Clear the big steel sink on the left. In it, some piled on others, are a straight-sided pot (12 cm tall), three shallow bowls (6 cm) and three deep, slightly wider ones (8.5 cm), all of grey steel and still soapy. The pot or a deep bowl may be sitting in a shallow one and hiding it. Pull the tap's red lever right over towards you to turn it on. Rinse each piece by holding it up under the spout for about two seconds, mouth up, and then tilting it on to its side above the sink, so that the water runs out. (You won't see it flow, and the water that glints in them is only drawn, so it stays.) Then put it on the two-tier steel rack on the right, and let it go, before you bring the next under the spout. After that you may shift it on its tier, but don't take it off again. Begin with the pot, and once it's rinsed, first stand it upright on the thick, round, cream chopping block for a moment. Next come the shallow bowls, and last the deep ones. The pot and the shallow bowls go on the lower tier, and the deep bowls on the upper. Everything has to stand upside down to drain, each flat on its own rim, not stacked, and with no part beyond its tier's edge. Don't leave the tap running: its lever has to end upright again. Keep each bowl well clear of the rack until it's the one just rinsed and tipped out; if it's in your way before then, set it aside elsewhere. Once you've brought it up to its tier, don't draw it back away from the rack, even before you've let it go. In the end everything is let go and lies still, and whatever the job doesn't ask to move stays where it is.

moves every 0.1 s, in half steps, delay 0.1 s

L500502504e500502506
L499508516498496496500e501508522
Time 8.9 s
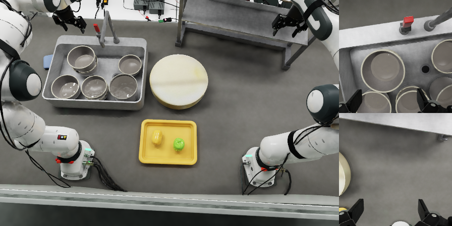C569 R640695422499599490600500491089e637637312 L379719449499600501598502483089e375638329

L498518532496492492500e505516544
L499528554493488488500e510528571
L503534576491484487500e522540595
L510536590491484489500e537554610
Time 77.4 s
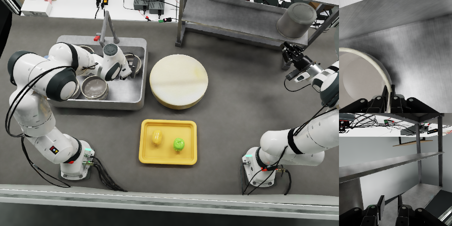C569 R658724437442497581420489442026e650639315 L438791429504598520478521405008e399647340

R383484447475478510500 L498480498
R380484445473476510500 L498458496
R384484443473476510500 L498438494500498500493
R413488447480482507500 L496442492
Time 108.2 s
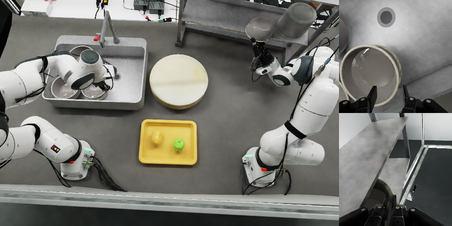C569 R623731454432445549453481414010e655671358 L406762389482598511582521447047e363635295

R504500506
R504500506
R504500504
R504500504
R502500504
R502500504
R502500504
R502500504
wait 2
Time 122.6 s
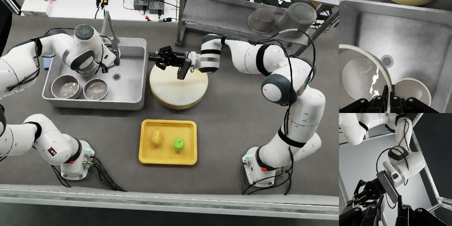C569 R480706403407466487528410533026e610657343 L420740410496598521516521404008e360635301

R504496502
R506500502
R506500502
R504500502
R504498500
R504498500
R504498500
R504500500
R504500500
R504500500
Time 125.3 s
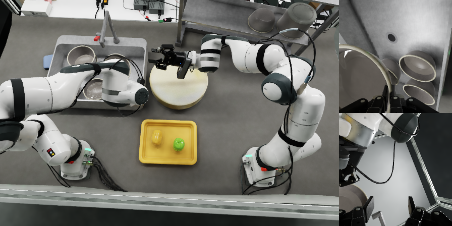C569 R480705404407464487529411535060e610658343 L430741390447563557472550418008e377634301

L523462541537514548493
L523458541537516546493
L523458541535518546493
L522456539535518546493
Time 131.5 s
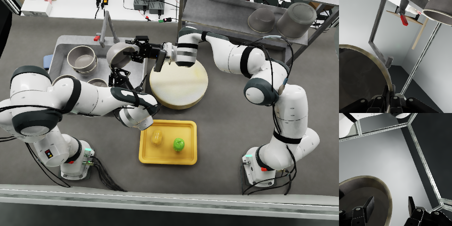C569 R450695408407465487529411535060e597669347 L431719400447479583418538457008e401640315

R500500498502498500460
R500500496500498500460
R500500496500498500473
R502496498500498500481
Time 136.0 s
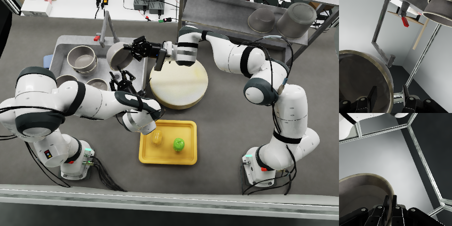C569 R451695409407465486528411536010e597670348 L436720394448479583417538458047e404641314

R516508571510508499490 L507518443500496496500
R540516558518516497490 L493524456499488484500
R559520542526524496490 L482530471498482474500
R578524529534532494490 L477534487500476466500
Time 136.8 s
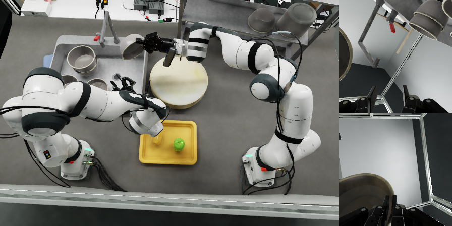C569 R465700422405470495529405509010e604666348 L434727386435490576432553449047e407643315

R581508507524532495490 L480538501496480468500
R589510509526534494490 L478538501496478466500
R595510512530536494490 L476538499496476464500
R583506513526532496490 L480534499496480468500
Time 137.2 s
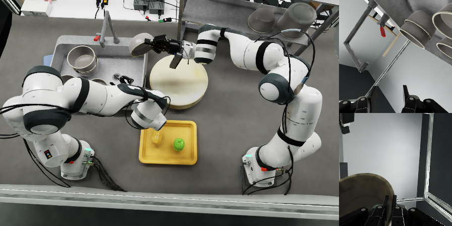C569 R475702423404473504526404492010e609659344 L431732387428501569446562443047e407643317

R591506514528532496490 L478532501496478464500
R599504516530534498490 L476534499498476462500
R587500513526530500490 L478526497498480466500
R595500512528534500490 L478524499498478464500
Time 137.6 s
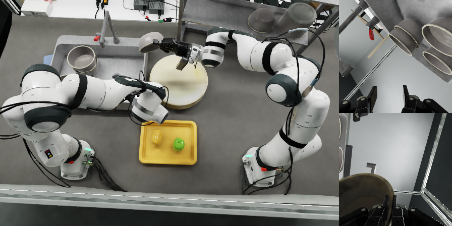C569 R486705425404476513521405475010e613654340 L429737388422513561463569438047e406643318

R599500514532536500490 L476526497496478460500
R587496511528532500490 L480522495496480464500
R595496512528532500490 L476522497498480464500
R601496516532536500490 L474526496498478460500
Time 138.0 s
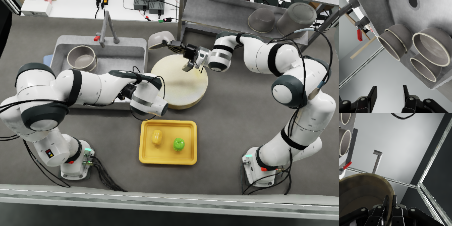C569 R497708427405476521514409460010e616651337 L426742389419526553480573434047e403642319

R589494515528532500490 L478524493498482466500
R595496514530534500490 L474526494498480464500
R601496516532536498490 L471528492498478462500
R589492515528532500490 L473524490498482466500
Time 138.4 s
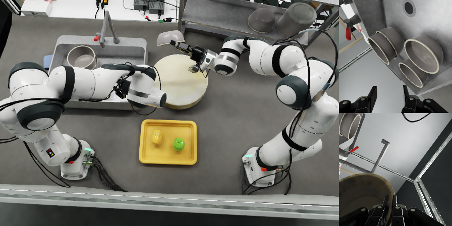C569 R508710428408474530507416447010e619648335 L424746390420539545498574433047e400640319

R595492516530534500490 L469526492498480464500
R601492518534536500490 L467528490498480462500
R589490515530532500490 L471524488498482466500
R597494516530534500490 L469524488498482464500
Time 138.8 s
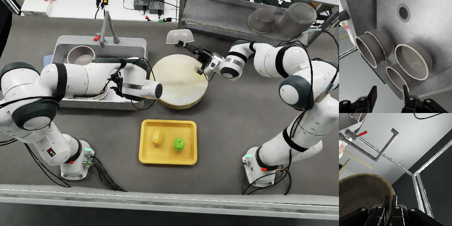C569 R519713430412471537497424435010e621647333 L422750391423552537517572433047e396639318

R603494518534538498490 L471526488500480462500
R591492514530534498490 L475522486500482466500
R597494516530536498490 L473524488500480464500
R603492518534538498490 L473528486498478462500
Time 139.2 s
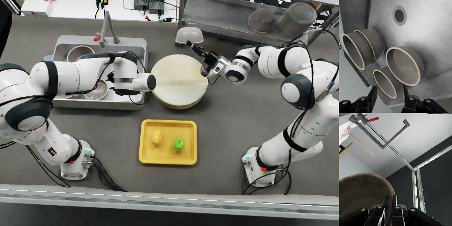C569 R529715432416467543487434426010e624647334 L419754391429563530534568435047e391637316

R589490515530534500490 L475524486498482466500
R597494516532536500490 L473526488498480464500
R601498520534538498490 L473526486500480462500
R589498519530536498490 L479522485500482466500
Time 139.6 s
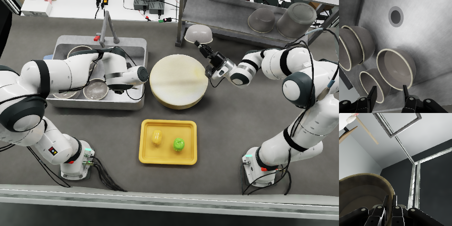C569 R540716434421462548476446419010e626647334 L416759392437574522550561439047e386636314

R596504522530538498490 L477522485500480464500
R600508524534540498490 L477524485500478462500
R588508523530534500490 L481520485500482466500
R594512526530536500490 L477524485500480464500
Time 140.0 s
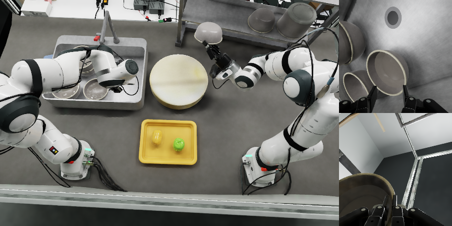C569 R552717435427457553464459416010e627648336 L413763393447583516565552444047e382635313

R600516530532538498490 L479526485500478460500
R584512527528534498490 L483520483500482466500
R583514539526532498490e521532545 L481520485500482466500
R581514553526530498490e521538549 L483520485500484464500
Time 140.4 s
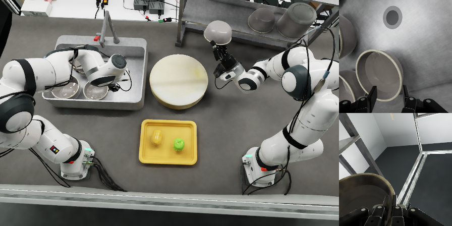C569 R563719438433451556453470417010e629651342 L411768393459591511578541452047e378635311

R565508550522524499490 L489514485500488470500
R556508567518518499490 L487512485498490472500
R545512577516514499490 L489510485498490474500
R541512586514512499490 L491510487498490472500
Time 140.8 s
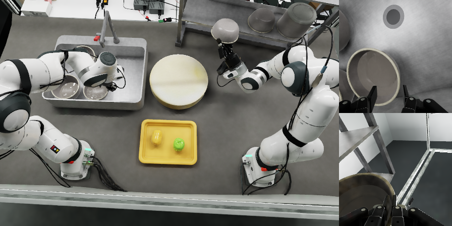C569 R572721444438447558445476420010e632655347 L408772393470595509586531459047e375634310

R540516594512510497490 L493504486499494478500
R536520594510506497490 L495498484499498486500
R529520586508504498490 L499494484501502490500
R525522577 L503492484502504492500
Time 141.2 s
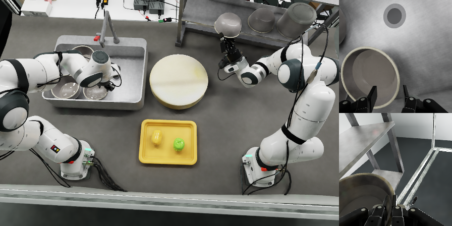C569 R576722456440445558442479421010e633661352 L407774394477597507590524463047e374634310

R520522565 L503492484502504492500
R517520555 L503492484500502492500
R514516539 L501492484500502494500
R512518527 L501492486500502494500
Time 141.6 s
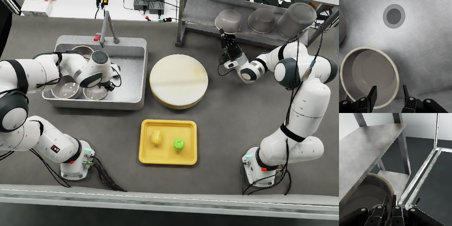C569 R578725464441444558441480421010e633666357 L407774393477597507590524463047e373634309

R511520519 L501492486500504494500
R511522515 L501492486500504494500
R513524515 L501492486500504494500
R513524515 L501492486500502494500
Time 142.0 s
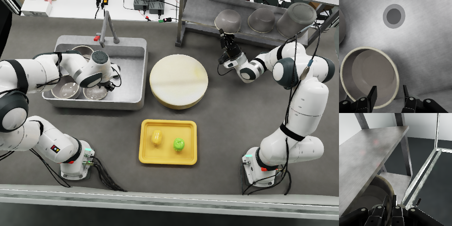C569 R578727465441444558442480421010e633668359 L407774393477597507590524463047e373634309

R513522515 L501492486500502494500
R513522513 L501492486500502494500
R513520509 L501494488500502494500
R512516507 L501494488500502494500
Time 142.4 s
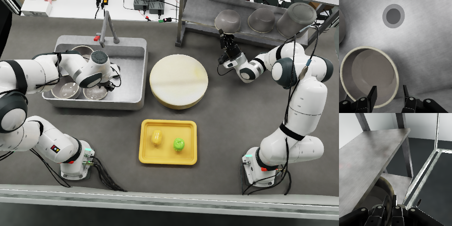C569 R578729466440444558442480421010e633670360 L407773393478597507590523463047e373634309

R512514507 L501496488
R512512505 L501496490
R512510505 L501496490
R512510505 L501496490
R512510505 L501496490
R512510505 L501496490
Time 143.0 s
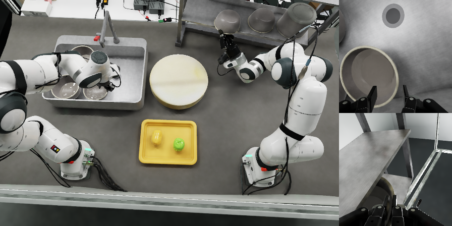C569 R578730467440444558442480421009e633670360 L407773393478597507590523463047e373634308

R512510505 L500496492
R510510505 L498496494
R508508503 L498496496
R502504502
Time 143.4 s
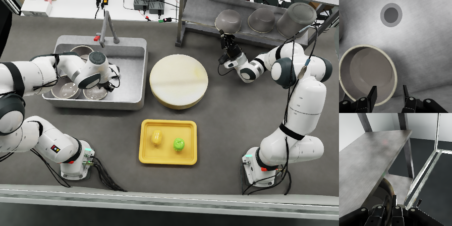C569 R580730467440444558441481421009e633671361 L407773392480598507590521462047e371634307

hold
hold
hold
hold
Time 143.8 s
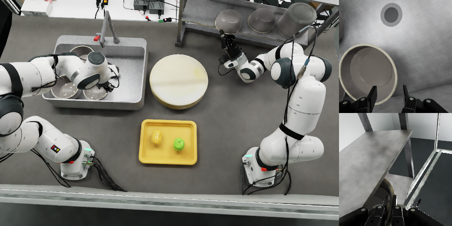C569 R580731467440444557441481421009e634672361 L407772391481598507590521462047e371634306

hold
hold
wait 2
R498500500498500500517 L500522504500500502512
R498500500498500500517 L498542506500500502512
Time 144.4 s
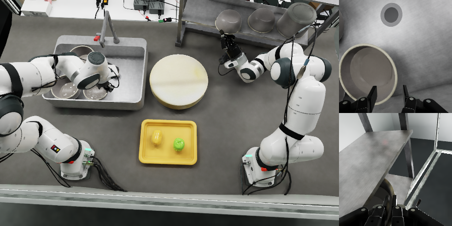C569 R580731467440444557441482421009e633672361 L407772391481598507590521462047e371634306

R498500500498500500517 L496560506500500502512
R500500500500500500507 L493572508
R511518491491502491500 L489572511
R523536481481502481500 L487568513
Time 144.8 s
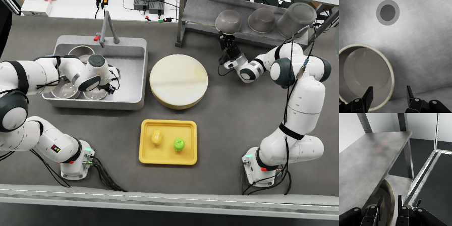C569 R579732467440445558442481421026e633672361 L408778391482598507591519462059e374635310

R530544466476504473500 L487560515
R533536450476506467500 L485554515502500506500
R527508426484510463500 L485548515504500506500
R522484408491516456500 L485544515504500506500
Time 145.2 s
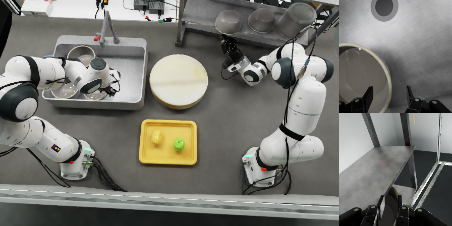C569 R584740465436457563439480424026e634669359 L407786391483598506591518462059e378636317

R514470399499518456500 L489532515504500506500
R510464395501520456500 L491522513502500506500
R504458410500516460500 L493514512504500506500
R499456426498516464500 L493508514504500506500
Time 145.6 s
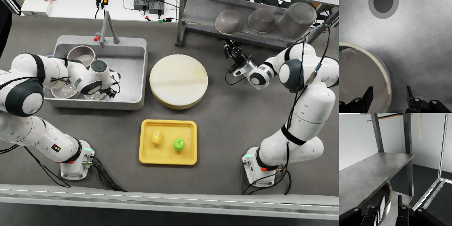C569 R586739456434470568431491429026e633657348 L406790391482598506591518462059e381636321

R489438455492514468500 L493506514504500506500
R481422477486516471500 L493506514504500506500
R480418493484516475500 L493506514504500506500
R480418501483514481500 L493506514504500506500
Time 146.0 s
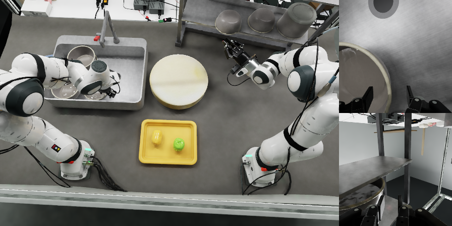C569 R583733453433484572427500432026e633647335 L406791391482598506591519462059e381636321

R491438513487512489500 L493506514504500506500
R506460528490510495500 L493506514504500506500
R517482551494510498500 L495506514
R522498571494508498500 L497506510
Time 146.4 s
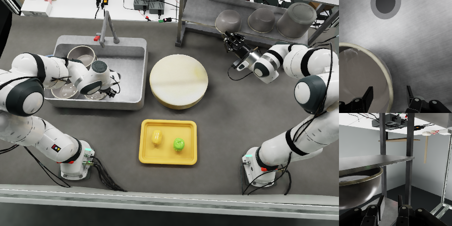C569 R581723455434492575425501434026e632642325 L405791392481598507591520463059e381637321

R525506579496506500500 L500506506
R525512579496504500500 L500504504
R522516569
R520516557
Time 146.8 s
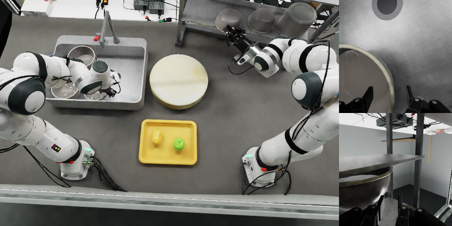C569 R583722464436492577423500436026e632644329 L405791393480598507590521463059e381637322

R515512545
R514508537
R512506527
R511504523
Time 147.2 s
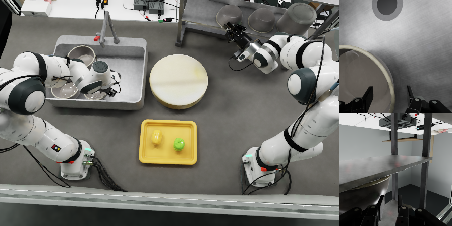C569 R585723471436492577423500436026e631646334 L405791393480598507590521463059e382637322

R511504521
R511504523
R511504523
R511506517
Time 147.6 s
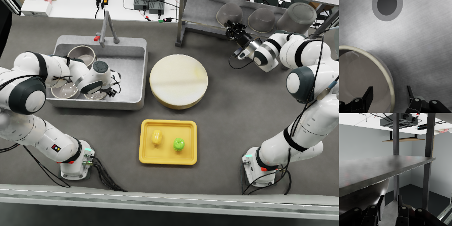C569 R586723474436492577423500436026e631647336 L405791393480598507590522463059e382637323

R509506511
R508506507
R508506505
R508504503
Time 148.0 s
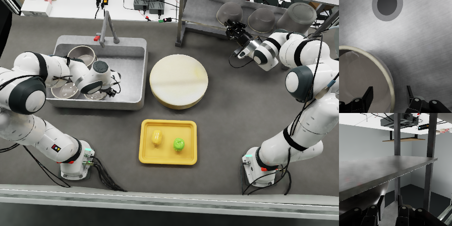C569 R586723475436492577423500436026e631648337 L405791393480598507590522463059e382637323

R508504503
R508504503
R508504503
R508504503
R506502504
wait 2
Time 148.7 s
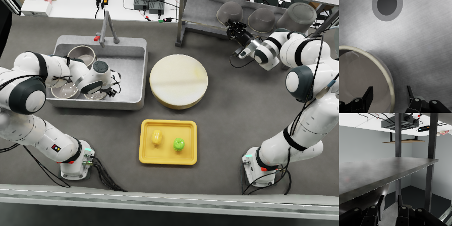C569 R587724476436493577423500436026e631648337 L405791393480598507590522463059e382637323

R496500498
R496500498
hold
hold
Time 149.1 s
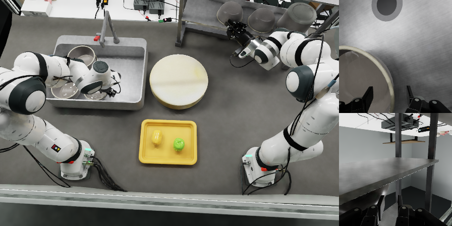C569 R587724476436494577423500436026e632648337 L405791393480598508590522462059e382637323

hold
hold
R492498468 L500498500500500500460
R484498441 L500498500500500500460
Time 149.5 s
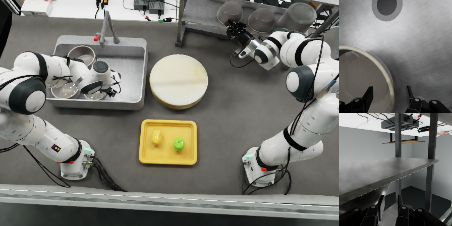C569 R587724476436494577423500436026e632648337 L405791393480598508590522462059e382637323

R478498411 L500498500500500500460
R482492411 L500500500500500500460
R478482401500500502500 L500500500500500500473
R472476398496500504500 L500500500500500500482
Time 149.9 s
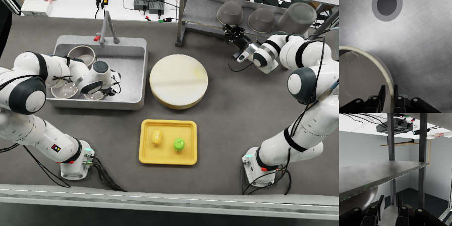C569 R583726469435496576425498434026e632646334 L405791393480598508590522463013e382637323

R470476404496500506500 L500500500500500500493
R456474409485494511500 L500500500500500500493
R445474415475490516500 L500500500500500500493
R431472424465484520500
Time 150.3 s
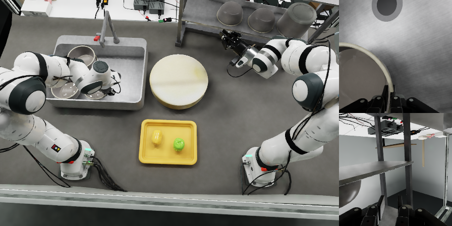C569 R577725458432498573427492432026e631642327 L405791393480598508590522463008e382637323

R421472427461478522500
R424474433461478520500 L500470500500502500493
R428478436463480520500 L502440502500506500493
R443482447469484516500 L502426502500506500493
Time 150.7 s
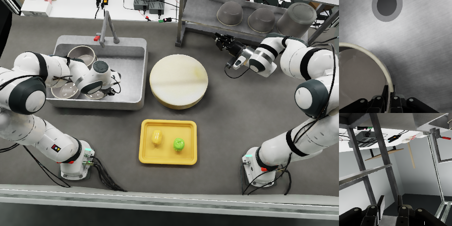C569 R565722450424504565437471428026e631640321 L405791393480598508590522462008e381637322

R439482448467482516500 L506404504498518498493
R433480448463480518500 L512394505498528498493
R423476447459476521500 L518394505496538496493
R414474445457476523500 L522400507496544496493
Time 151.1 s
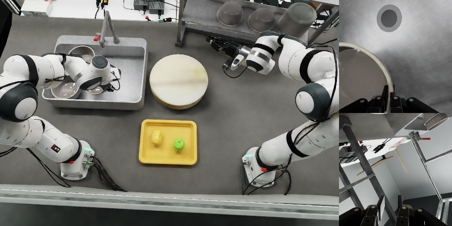C569 R555721443417507555448453429026e630639319 L406781397479597511586524454008e377635315

R412474445457476523500 L524408506494548496493
R410474445457474523500 L526414506494548496493
R410476445457474523500 L527418508494550496493
R410476445457474525500 L529418508494550496493
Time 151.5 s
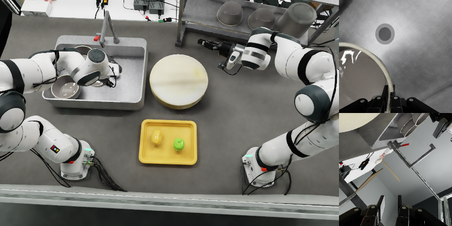C569 R542718436410509542463433436026e628639319 L410768401482597516572524435008e371634308

R411478447458472527500 L529418508494550496493
R409484450456472527500 L529418508494550496493
R407486454456472527500 L529416508494552496493
R407488456456472527500 L531416508492552497493
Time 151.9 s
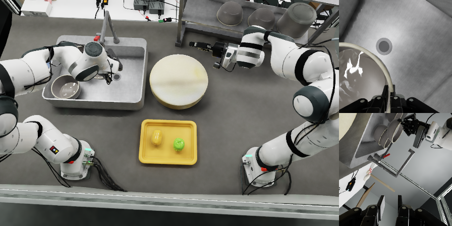C569 R530714428404506528480416449026e626640320 L413758406486597520553525419008e367634304

R405488456456472527500 L528418506492550497493
R405488456455470525500 L530422506492550497493
R405486454455470525500 L528428504494546496493
R405484456455470525500 L528432502494544494493
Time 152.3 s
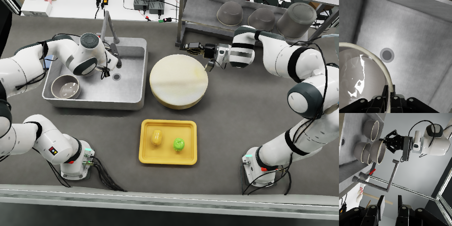C569 R517712422401499514496405468026e624642325 L417748410490597523530524408008e364635302

R407484456456472527500 L522450495494530494493
R407484456456472527500 L515466487492518495493
R407486456456472527500 L511478481492510495493
R407484458456472527500 L511484479492506495493
